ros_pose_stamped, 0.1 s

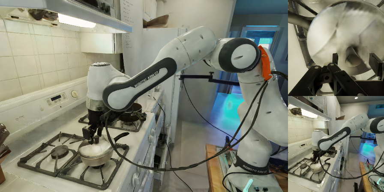R 685 188 115, 16 -1 -99, 4 100 0, 52. Camera 322 636 520, 28 -90 -33, -95 -31 4
pose: {position: {x: 0.6847, y: 0.1879, z: 0.1146}, orientation: {x: 0.021, y: 0.997, z: -0.003, w: 0.081}}
gripper: {position: 0.0523}

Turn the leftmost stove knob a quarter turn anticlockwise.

pose: {position: {x: 0.6834, y: 0.1875, z: 0.1195}, orientation: {x: 0.022, y: 0.997, z: -0.005, w: 0.075}}
gripper: {position: 0.0522}
